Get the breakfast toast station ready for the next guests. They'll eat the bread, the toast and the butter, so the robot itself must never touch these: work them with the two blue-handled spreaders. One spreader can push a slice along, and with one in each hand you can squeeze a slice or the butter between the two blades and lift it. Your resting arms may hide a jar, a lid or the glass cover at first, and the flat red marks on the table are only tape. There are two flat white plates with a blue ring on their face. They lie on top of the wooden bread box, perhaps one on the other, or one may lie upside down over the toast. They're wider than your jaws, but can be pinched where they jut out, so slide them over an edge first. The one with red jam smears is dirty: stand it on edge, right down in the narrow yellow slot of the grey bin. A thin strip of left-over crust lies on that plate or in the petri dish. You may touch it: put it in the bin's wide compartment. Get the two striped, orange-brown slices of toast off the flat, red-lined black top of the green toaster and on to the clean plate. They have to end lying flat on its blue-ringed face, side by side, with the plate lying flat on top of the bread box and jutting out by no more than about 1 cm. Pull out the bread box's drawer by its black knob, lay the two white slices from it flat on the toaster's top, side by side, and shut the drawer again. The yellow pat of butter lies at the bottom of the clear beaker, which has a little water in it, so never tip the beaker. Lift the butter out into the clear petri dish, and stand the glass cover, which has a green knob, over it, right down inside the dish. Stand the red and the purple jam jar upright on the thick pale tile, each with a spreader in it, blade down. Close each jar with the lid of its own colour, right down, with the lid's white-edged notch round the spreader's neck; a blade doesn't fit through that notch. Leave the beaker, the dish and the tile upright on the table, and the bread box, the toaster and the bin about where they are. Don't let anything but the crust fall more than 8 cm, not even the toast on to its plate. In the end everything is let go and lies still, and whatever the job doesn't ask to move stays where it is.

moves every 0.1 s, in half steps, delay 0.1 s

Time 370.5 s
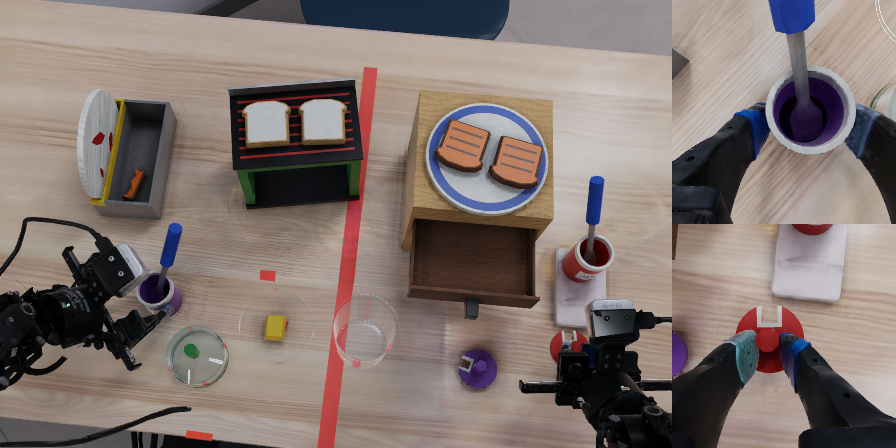C570 R569710290498581559600498505012e585626228 L448717308558571539556500417045e414637253

R516442547504486496490 L500488500
R518450552500480496490 L500478502
R521454560499476494490 L500468504
R527460559499480494490 L503464506
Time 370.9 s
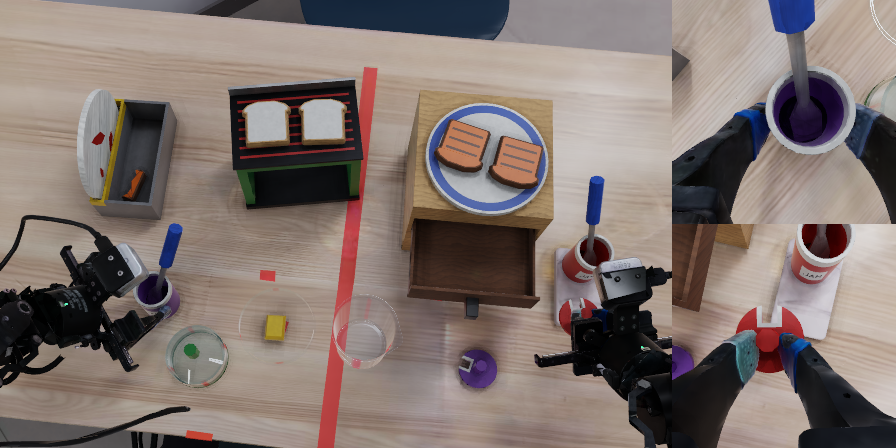C570 R570701299492581558598497518012e586623230 L448715307558572538555500416045e413635253

R535480558498486500490 L510470513502502496490
R540496564499490506490 L514476520502504496490
R537504556499494506490 L515478522502504498490
R527512537 L541480523
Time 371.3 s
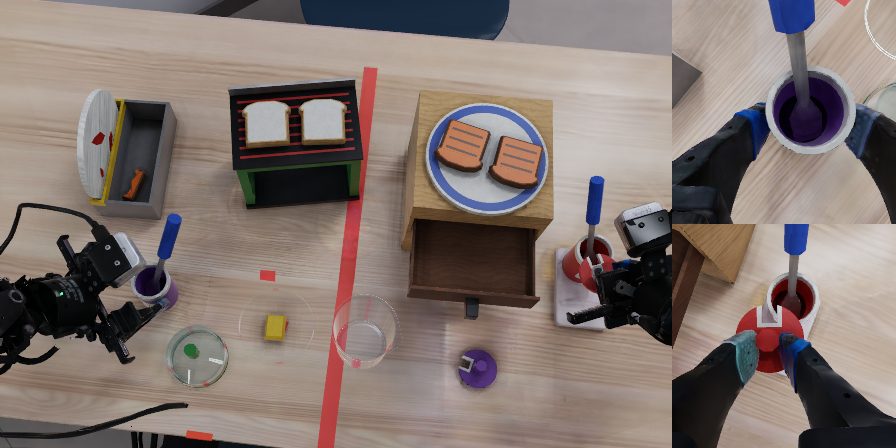C570 R576698311485582555596498530012e585626236 L448711309558572537553501415045e412633253

R513522521500500502490 L567484518
R503518508 L556486514
R502508502 L560488511501502494490e508504517
L562492513e510508519
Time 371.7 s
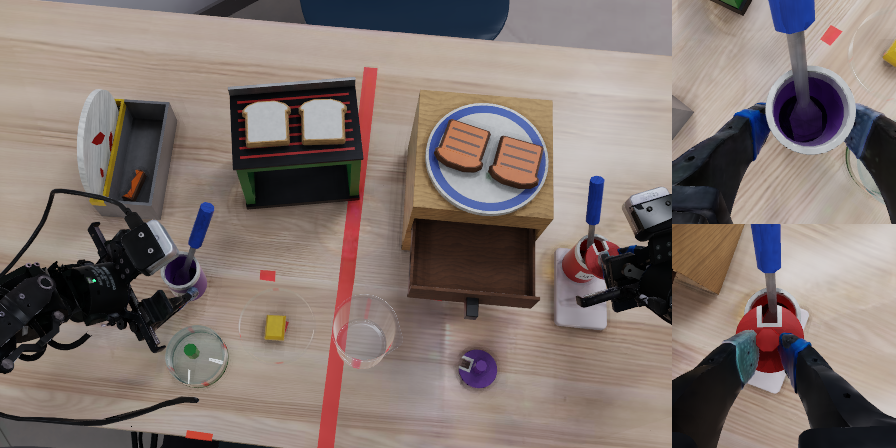C570 R579701314484582555595499530012e583630240 L458709312558573537553501415045e413635254

L555492508
L561494505
L564500511
L555494510
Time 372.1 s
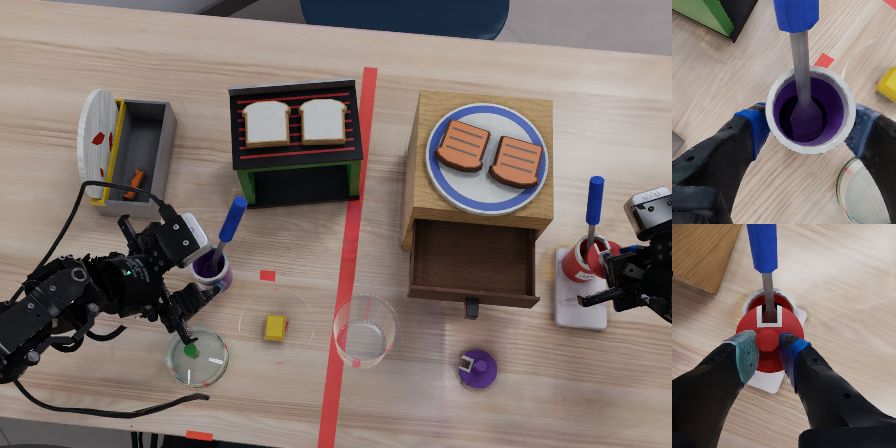C570 R579701314484582555595499530012e583630240 L469709314557573537552502415045e416637257

L561494509
L562502513500496498490
L555498510
L555500510
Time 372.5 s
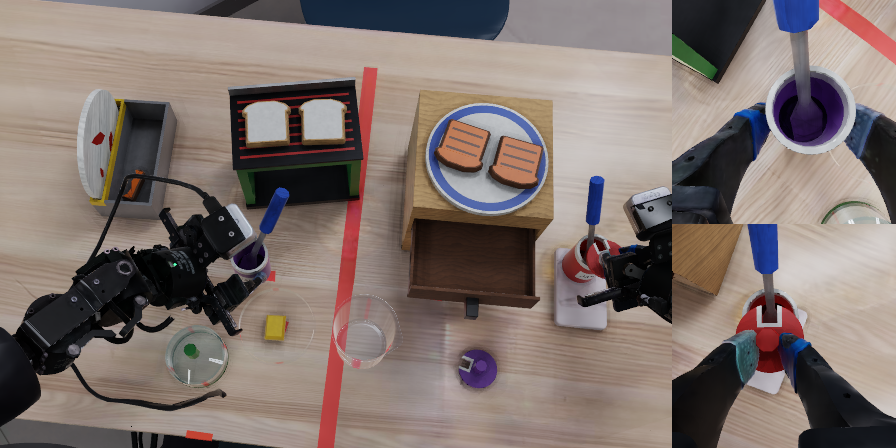C570 R579701314484582555595499530012e583630240 L481708315560571537553500415045e421642260

L556504516
L554500514
L544502511
L532508514
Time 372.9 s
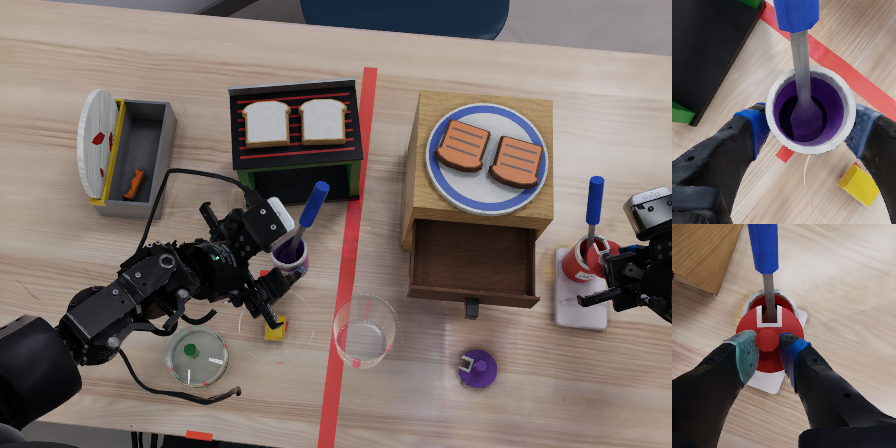C570 R579701314484582555595499530012e583630240 L489709318559571537553500415045e427646262

L538506514
L533504510
L519504508
L511508505
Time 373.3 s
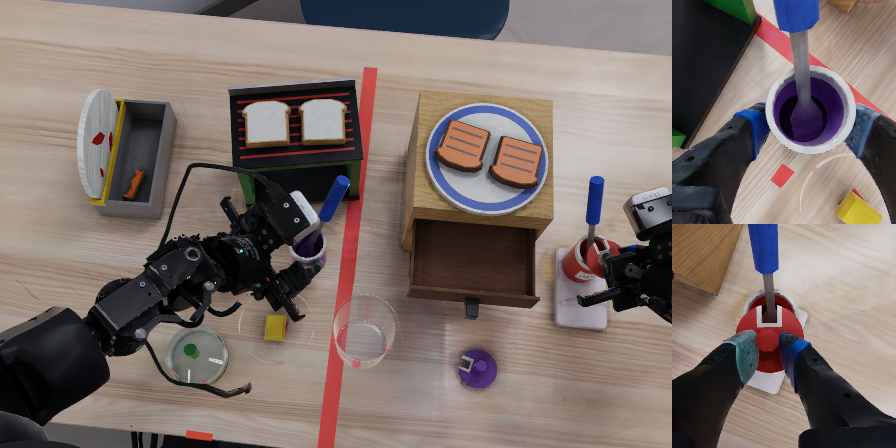C570 R579701314484582555595499530012e583630240 L495710320559571537553500415045e431648264

L509512505
L510514503
L510512503
L508508503
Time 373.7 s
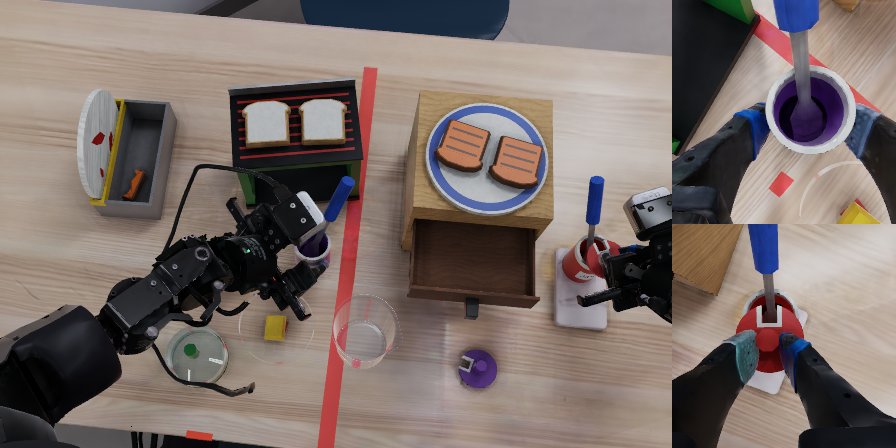C570 R579701314484582555595499530012e583630240 L496712320559572538554500416045e433649265

L506508503
L504510502
L504506502
L504502500
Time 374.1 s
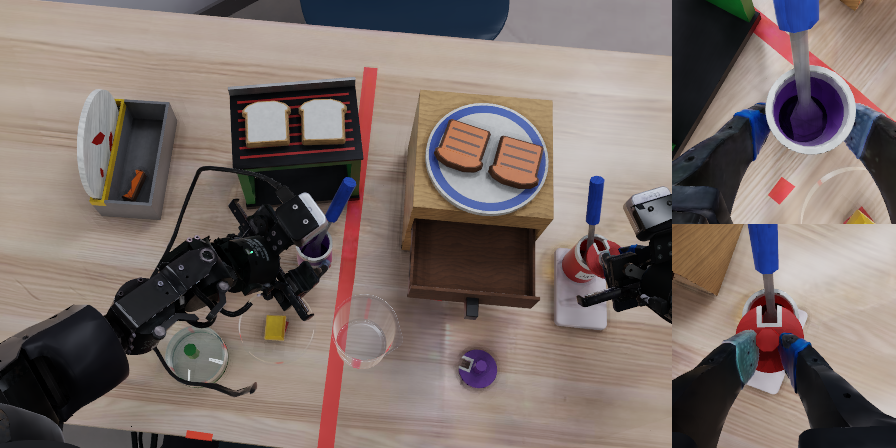C570 R579701314484582555595499530012e583630240 L496714321558572538554501416045e434649265

L506498499
L506498499
L506498499
L506498499
L502498502
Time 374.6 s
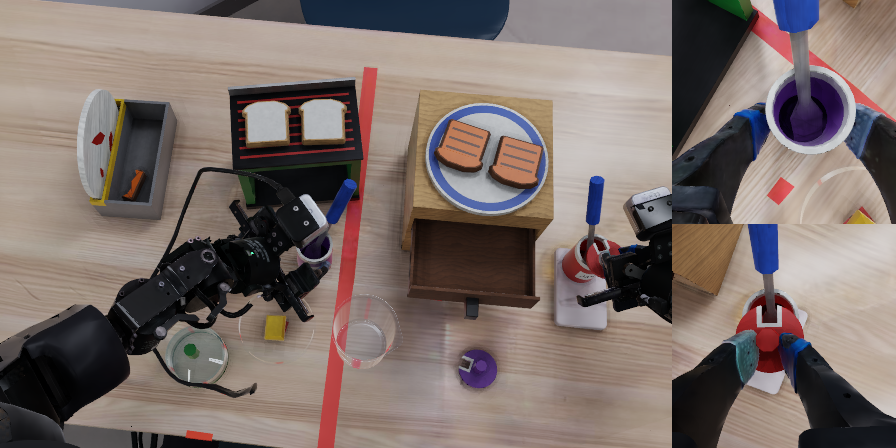C570 R579701314484582555595499530012e583630240 L496715321559572538554501416045e434649266

L502498502
hold
hold
hold
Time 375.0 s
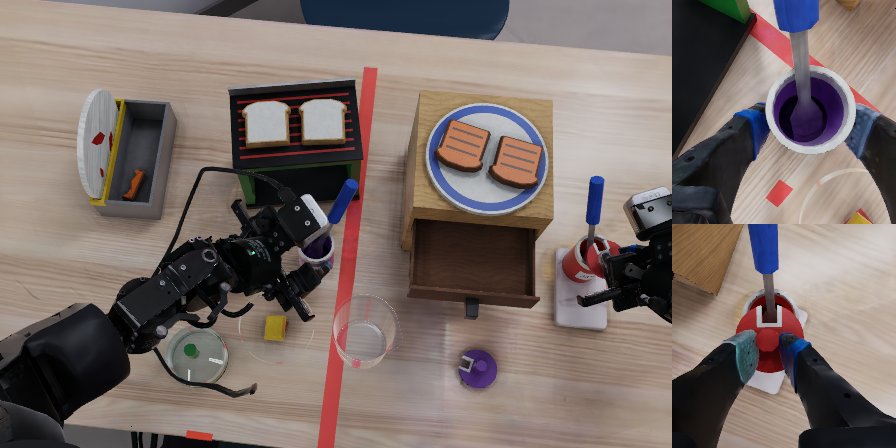C570 R579701314484582555595499530012e582630240 L497714321559571538553500415045e435649266

hold
R498506504 L500506502500502498490
R497512508502502500490 L502514502502502496490
R495512511 L500516500
R497508510 L500516496
R499504510 L500510496
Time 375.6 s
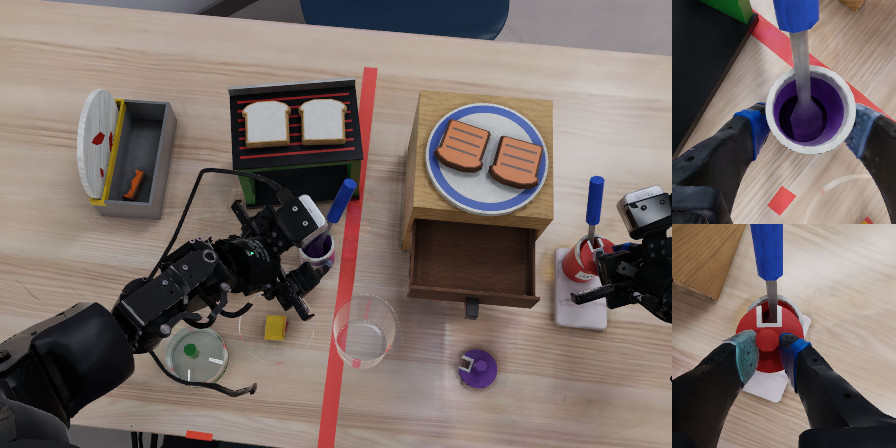C570 R578702316483581556595499530012e581632241 L497716322561570538553500415045e436650266

R499506508 L502506496
R500510504 L502502496498500500508
R500510502 L502502496
R500510502 L502502496500502500518
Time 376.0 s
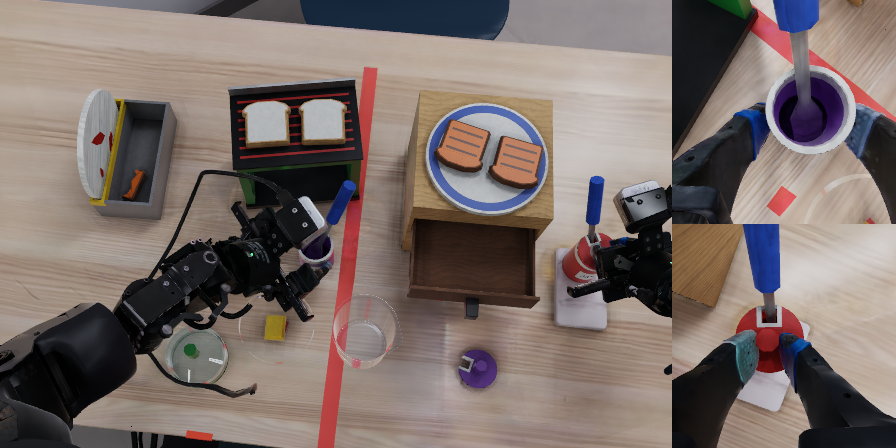C570 R578703318484581556596499529012e580633243 L496717321560570538554500416045e436650266

R500510502 L502502496500502500518
R500506500 L500502498498500500511
R500504498
R500504496 L485482490
